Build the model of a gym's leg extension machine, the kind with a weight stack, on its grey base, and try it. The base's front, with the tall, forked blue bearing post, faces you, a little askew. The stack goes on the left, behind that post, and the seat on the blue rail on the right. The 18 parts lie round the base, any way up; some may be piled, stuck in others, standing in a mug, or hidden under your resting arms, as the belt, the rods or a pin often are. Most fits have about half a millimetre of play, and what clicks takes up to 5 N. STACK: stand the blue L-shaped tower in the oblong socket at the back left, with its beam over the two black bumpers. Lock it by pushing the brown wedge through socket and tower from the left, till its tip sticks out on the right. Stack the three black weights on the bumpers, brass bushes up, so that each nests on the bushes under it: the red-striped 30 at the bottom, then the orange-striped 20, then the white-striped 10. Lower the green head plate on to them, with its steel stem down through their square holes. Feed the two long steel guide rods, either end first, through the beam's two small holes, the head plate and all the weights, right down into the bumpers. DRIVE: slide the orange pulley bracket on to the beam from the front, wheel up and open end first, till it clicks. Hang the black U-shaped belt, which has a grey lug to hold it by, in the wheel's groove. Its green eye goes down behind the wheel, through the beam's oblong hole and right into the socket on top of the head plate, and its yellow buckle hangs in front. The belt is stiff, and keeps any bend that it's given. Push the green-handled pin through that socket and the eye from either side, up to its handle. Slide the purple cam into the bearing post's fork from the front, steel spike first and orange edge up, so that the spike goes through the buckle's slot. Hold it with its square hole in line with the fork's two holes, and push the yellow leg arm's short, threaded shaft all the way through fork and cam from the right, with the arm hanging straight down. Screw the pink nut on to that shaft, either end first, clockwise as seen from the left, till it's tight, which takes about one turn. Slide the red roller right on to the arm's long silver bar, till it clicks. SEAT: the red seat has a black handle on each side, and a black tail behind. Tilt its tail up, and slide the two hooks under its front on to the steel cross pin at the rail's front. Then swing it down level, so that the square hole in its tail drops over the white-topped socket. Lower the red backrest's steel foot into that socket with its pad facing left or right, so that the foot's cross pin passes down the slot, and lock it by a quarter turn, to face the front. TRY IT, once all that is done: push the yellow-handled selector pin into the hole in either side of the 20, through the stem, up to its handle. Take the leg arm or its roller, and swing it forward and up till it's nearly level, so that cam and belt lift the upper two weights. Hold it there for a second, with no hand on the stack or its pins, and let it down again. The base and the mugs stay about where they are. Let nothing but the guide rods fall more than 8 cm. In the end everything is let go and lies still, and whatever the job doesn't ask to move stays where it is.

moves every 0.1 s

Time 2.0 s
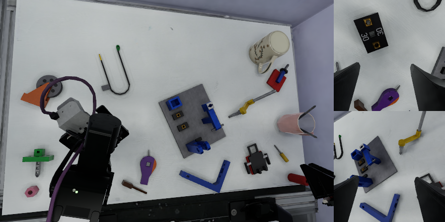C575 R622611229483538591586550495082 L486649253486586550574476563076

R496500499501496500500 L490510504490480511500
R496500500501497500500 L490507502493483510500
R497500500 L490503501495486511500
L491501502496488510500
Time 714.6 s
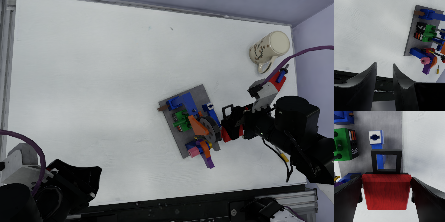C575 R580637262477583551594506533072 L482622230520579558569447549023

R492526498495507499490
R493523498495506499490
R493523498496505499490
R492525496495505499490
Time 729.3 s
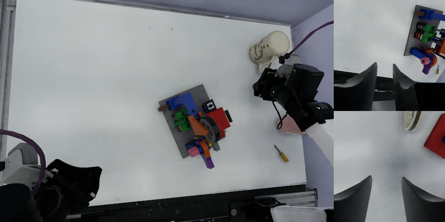C575 R625656296519575563598486486043 L482622230520579558569447549023

R542513514515518498500
R535512511512515498500
R540511510513517498500
R542512509514517497500
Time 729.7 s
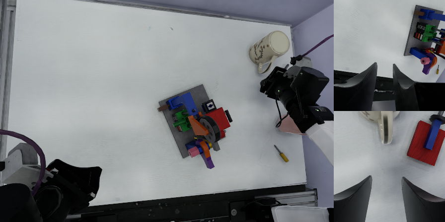C575 R635657299528567569595489471043 L482622230520579558569447549023

R534515505511514498500
R536515503511515498500
R532513504512515498500
R530512504512514498500
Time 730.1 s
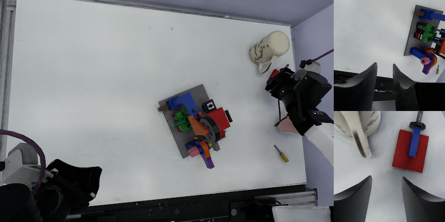C575 R644659301537559572591493459043 L482622230520579558569447549023

R529513501510513498500
R526511500509512498500
R523510499508511498500
R520510498507510499500
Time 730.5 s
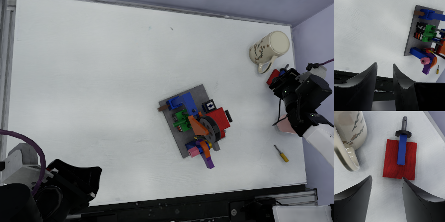C575 R650659303544552574587497450043 L482622230520579558569447549023

R518512497505509499500
R514513495503507499500
R514513494502507499500
R514514493502507499500
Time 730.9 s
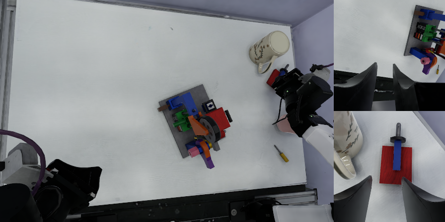C575 R653658303546548574585501447043 L482622230520579558569447549023

R515514493502507499500
R513515493501506498500
R510515493500505498500
R507515493499504498500
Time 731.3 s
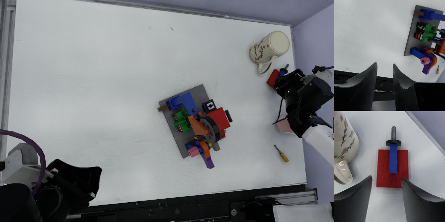C575 R655658303549546574583502444043 L482622230520579558569447549023

R506515493499504499500
R506515492498504499500
R506516492498503499500
R505515493497503499500
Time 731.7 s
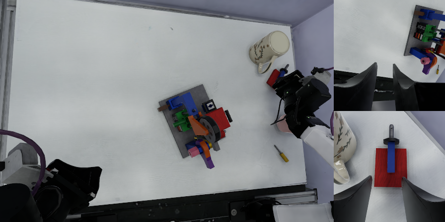C575 R656661302550546573582501443043 L482622230520579558569447549023

R504509495
R503501499
R502497500
R501497500
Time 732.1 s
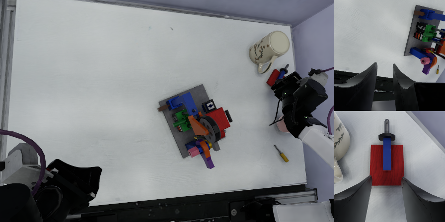C575 R656662301552547572581500441043 L482622230520579558569447549023

R500497500
R499498500
R499498500
R499498500
R499498500
R499498500
R499498500
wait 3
R503502505
R506507511501498500500
R509510515
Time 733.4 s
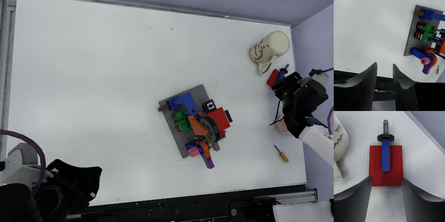C575 R657663301552547572581500441043 L482622230520579558569447549023

R511513519
R509511520
R507505520501497500500
R505501520502497499500
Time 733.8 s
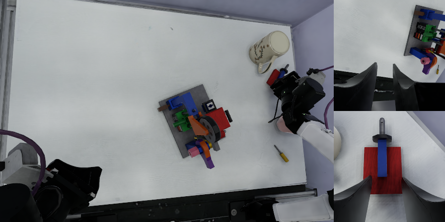C575 R660667304552548571580501441043 L482622230520579558569447549023

R505500519502497499500
R505503517501497499500
R505505515501497499500
R506504516501497499500
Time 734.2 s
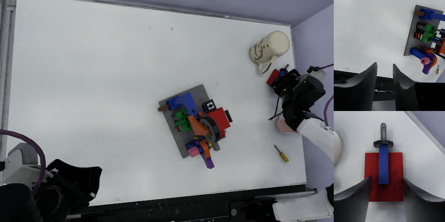C575 R661668306552548571581501441043 L482622230520579558569447549023

R505503515501497499500
R503501514501497499500
R502499512501498498500
R501499511501498498500
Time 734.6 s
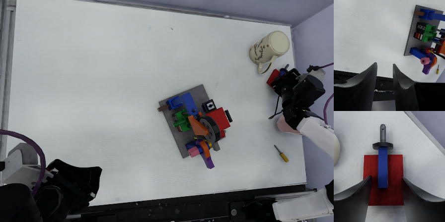C575 R662669307551548571581501441043 L482622230520579558569447549023

R501499511501498498500
R501499511
R501499509
R500500505
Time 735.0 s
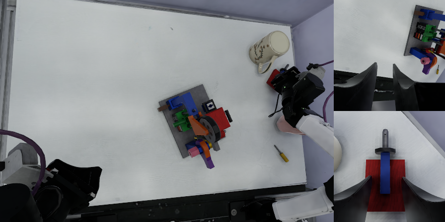C575 R663669309551547572581500442043 L482622230520579558569447549023

R499499503
R499499502
hold
hold
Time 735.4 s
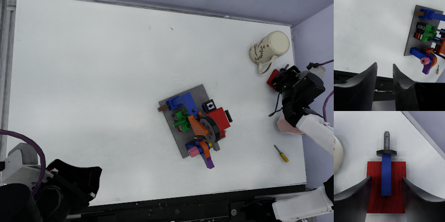C575 R662668310551546573582500442043 L482622230520579558569447549023

hold
hold
R500501499500500501460
R500501499500500501460
R500501499500500501469
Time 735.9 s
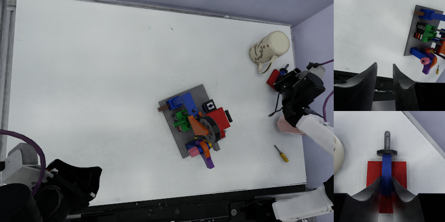C575 R662669310551546573582500443014 L482622230520579558569447549023

R500501499500500500486
R500501499500500500486
R500501499500500500486
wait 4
R500491499 L502490502501502500540
R500482499 L504481505502504500540
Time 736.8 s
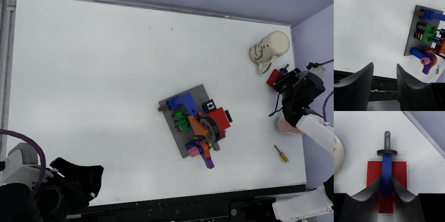C575 R662669310551546573582500443014 L482622230520579558569447549034

R500470500501500503490 L508461509504509499540
R500458501502500505490 L510444511506513499521
R499445504506500512490 L515445514510518500516
R500433508511500517490 L518454515512521501506
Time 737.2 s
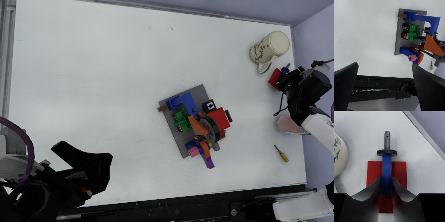C575 R662664310547550573582505444014 L484606237526574562573443538082

R497428510514500522490 L520470515513522502500
R493429508514499524490 L521475519515523503500
R490448503509498519490 L515481515513517502500
R483453502507497520490 L515482519516517502500
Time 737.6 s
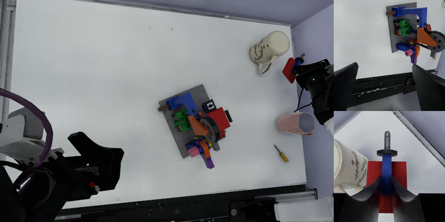C575 R662648314538549578579526445014 L489602241535569563578441520082

R478453501506496521490 L516482523519516503500
R481457501505496518490 L515484521518514503500
R476450501506495518490 L516488523519514503500
R471447500505494518490 L515493523518514503500
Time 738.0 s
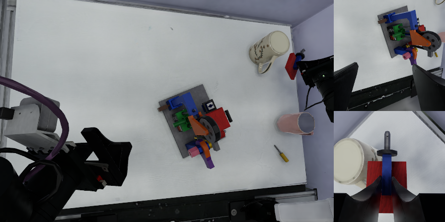C575 R657642315526553580576541449014 L492599246541561567581442503082

R468447499504494518490 L514498522517513503500
R462445499503493518490 L516498521518514503500
R458448496502492518490 L517498521519513503500
R453451495500490518490 L518497520520513503500
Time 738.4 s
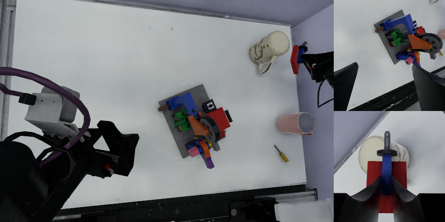C575 R650631317514555582571553453014 L496601252547555569582444488082

R447455493499489517490 L518495518520513502500
R444458491498488516490 L517492517521513502500
R444463490496488516490 L517490516522513502500
R457473489496491512490 L514489511518511502500
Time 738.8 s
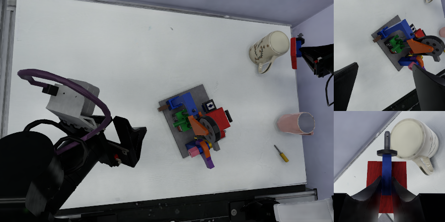C575 R637620317497556583568562460014 L500603257553547570581448473082

R459475488495492512490 L515489509519511502500
R459481486493491512490 L516489508519511502500
R453479484492490514490 L518493508520512502500
R461483488494492511490 L514492506517509502500
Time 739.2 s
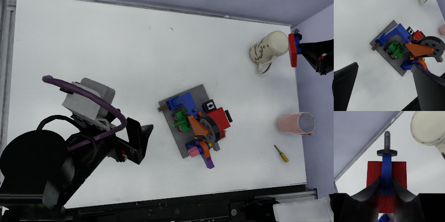C575 R627613315486558580564567463014 L505604259559540570579453461082

R460484484493491512490 L514490506518509502500
R459485481491491512490 L515488505520509502500
R455481479490490514490 L518490504521511502500
R462484482492492511490 L514490502517509502500
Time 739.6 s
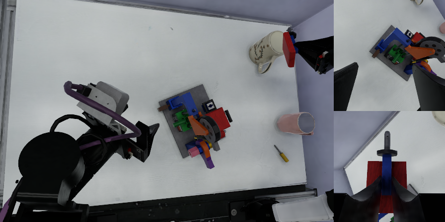C575 R617608313475560576561571464014 L508605261563533570577460450082

R461484477492491512490 L513489502518509501500
R461484474490491512490 L514488502520509501500
R457480471489491513490 L517492501521510502500
R464482477492492511490 L514490500517509502500
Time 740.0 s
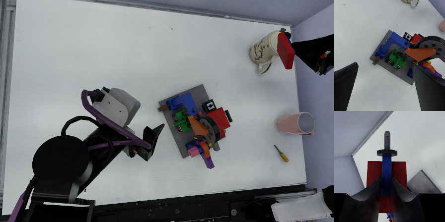C575 R608603309465561571557574465014 L512605262568526569573467441082

R462484472491492511490 L514487499519509501500
R463485469489491512490 L514487499520509501500
R460479465488491513490 L517492497521510501500
R466481471491492511490 L513491497517508501500
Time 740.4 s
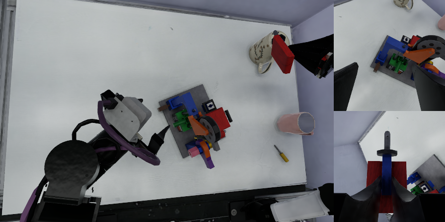C575 R599598303455561565553577464014 L516606262573519566569475432082

R465484467489492511490 L513488496519508501500
R465487464487492512490 L513487495520508501500
R461483460486491513490 L516490492521509501500
R468486466489492511490 L512490493518507501500
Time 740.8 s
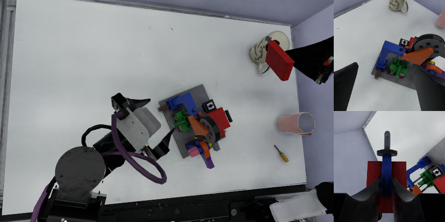C575 R591593296446561558549579462014 L520606261577512563564484425082

R466488464487492511490 L512488492519507500500
R465491462485492512490 L512487491521507500500
R462488458484492513490 L514489489522508500500
R457487455482491514490 L515490486523509500500
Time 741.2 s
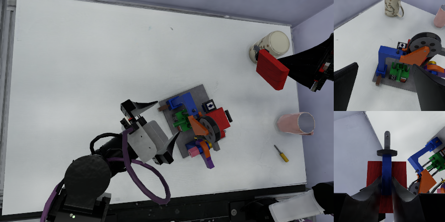C575 R582592289438562548545578457014 L524607259581505559559494420082

R457486452481491515490 L515488485525509500500
R462486453482493514490 L513487485524508500500
R463489452480494514490 L514486482525509499500
R463490449479494514490 L514485481526509499500
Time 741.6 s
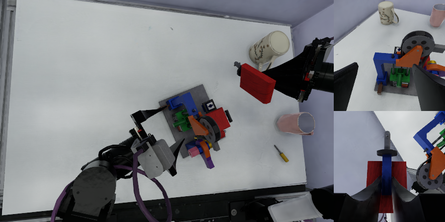C575 R571594280430563533540573445014 L528608255585497552552508415082

R468486454483495513490 L512487482524508499500
R467487454483495513490 L511487479524508498500
R468490454483495512490 L510487478525508498500
R472493458484496511490 L509489479523507498500
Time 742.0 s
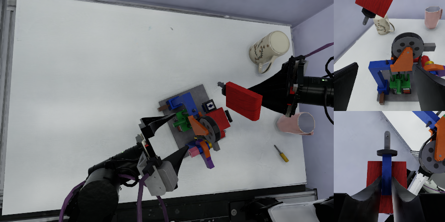C575 R563596270424563520537565434014 L532608250589488543545523413082

R472495455483496511490 L510487478522507497500
R474496455483496511490 L511487479521507496500
R477496456483496510490 L511489480519507496500
R480494458485496509490 L510491486515506497500
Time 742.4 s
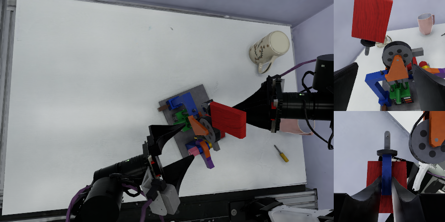C575 R556600260421561508536556425014 L536605244592480533538535415082

R484493463487497508490 L508493492511505498500
R487493466488497507490 L507494496508504498500
R490492469490497507490 L506496497506503498500
R491490472491497507490 L506495497505503498500
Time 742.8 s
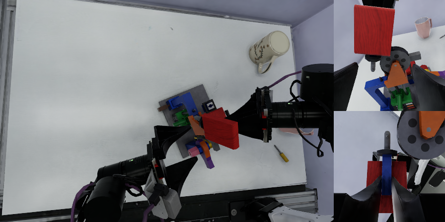C575 R552602254420559502535549420014 L538605243593477528535540415082

R493490475492497506490 L504495497504502498500
R494490476493497506490 L503495498503501499500
R494490476493497505490 L502496498
R495491474493497505490 L501496499
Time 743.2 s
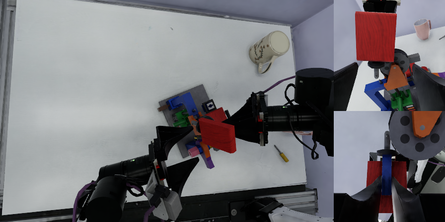C575 R551603252419558499534547418014 L539604243593476526534541416082

R495490474493497505490 L501496499
R496490476494497505490 L501496500
R497489479495497505490 L501497500
R498488481495497504490 L500497500
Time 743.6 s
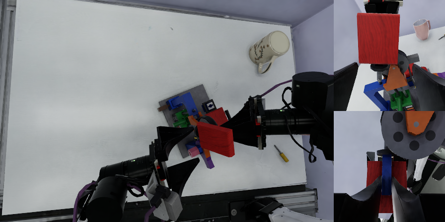C575 R550604250418558498534545417014 L539604243594476526534541416082

R498488482496497504490 L500497501
R498488482496497504490 L500497501
R498488482496497504490 L500497501
R499489484496497503490 L500497501
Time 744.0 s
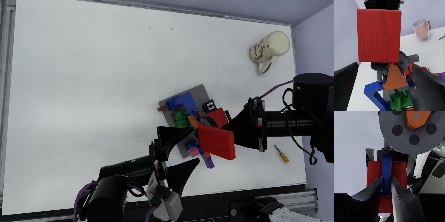C575 R550602248417556496534545418014 L539604243594476526534542416082

R500493488496498502490 L499497501
R501498493496499501490 L499497501
R501502497 L500497501
R501503499 L500497501
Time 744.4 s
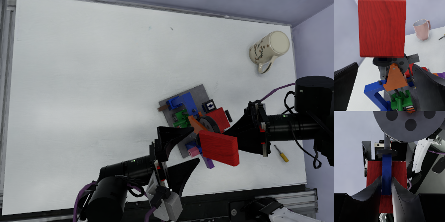C575 R550600245416554494534544417014 L539604242594475526534542416082

R501503500 L500497501
R501502501 L499498501
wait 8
L506497501
L512495502
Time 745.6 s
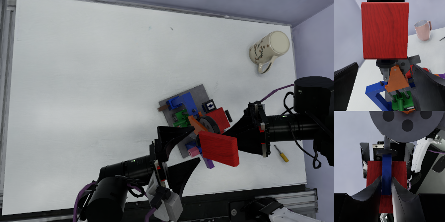C575 R550601245416554493535543417014 L539603243593474526535543417082

L517493504
L518498505
L515506508496498503500
L512510509495498504500
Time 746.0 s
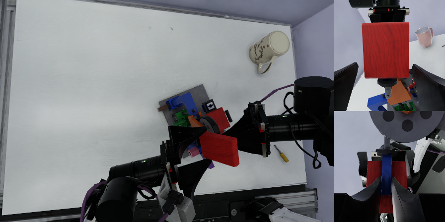C575 R550601245416554493535543416014 L544598243593472524535545418082

L511510508495498503500
L511510508495499503500
L509511506495499503500
L509510506496500503500
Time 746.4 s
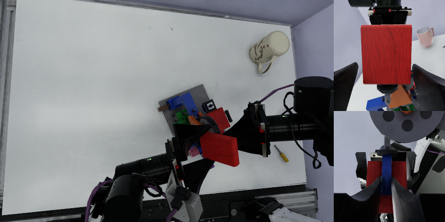C575 R550601245416554493535543416014 L546598244593473525535544417082

L510508505497500503500
L509508505497500503500
L506509504497500503500
L504510503496500503500
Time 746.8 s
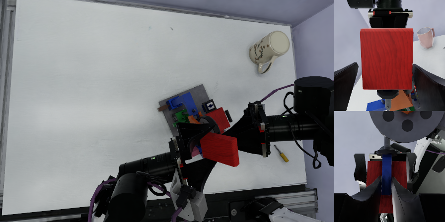C575 R550601245416554493535543416014 L548598245593473525535544417082

L503511503496500503500
L503510503497500502500
L503510502497500502500
L503509502497500502500
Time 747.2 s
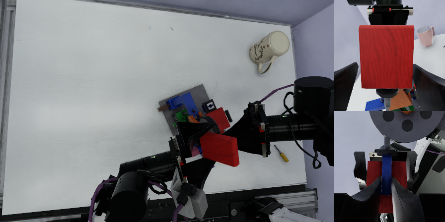C575 R550601245416554493535543416014 L548599245593474526535543417082

L502506501
L501503500
hold
hold
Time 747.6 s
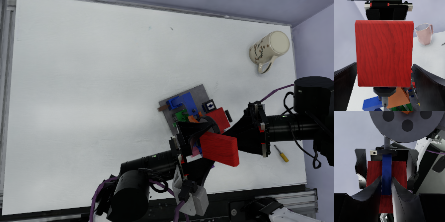C575 R550601245416554493535543416014 L549601245593476527535541416082

hold
hold
L500499500501500500460
L500499500501500500460
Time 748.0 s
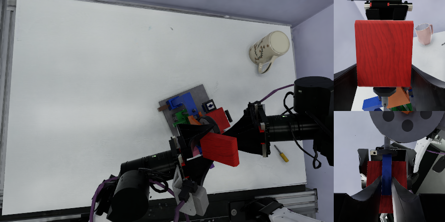C575 R550601245416554493534543417014 L549601245593476527535542416067

L500499500501500500460
L499498501501500499460
L499498501501500499460
L499498500501500500460
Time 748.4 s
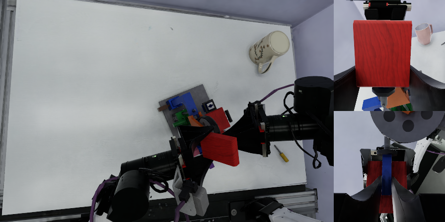C575 R550601245416554493534543417014 L549601245594476526534542416064

L500498500
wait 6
R500500501500500500514
R501500501500500500513
R501500501500500500512
hold
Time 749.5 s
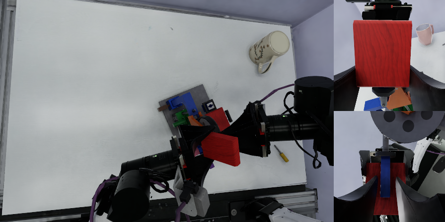C575 R550601245416554493534543417026 L549600245593476526534543416064

R506496501 L499502499
R512493502 L499502499
R520487502 L500502499
R524481501 L500502498
